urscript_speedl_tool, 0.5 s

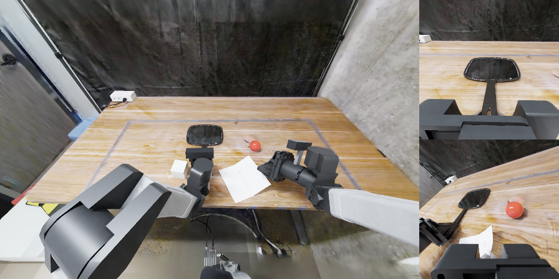R 188 484 301, -51 41 76, 84 43 33, 7. L -36 530 368, -1 26 97, 100 0 1, 28. Camera 539, -1 73 69, 100 1 0

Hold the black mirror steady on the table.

speedl(in_tool([0.048, -0.054, -0.023, 0.31, 0.00, 0.62]), a=5) # right
rq_move(255) # right
speedl(in_tool([0.006, -0.001, -0.002, 0.00, 0.01, 0.00]), a=5) # left
rq_move(192) # left
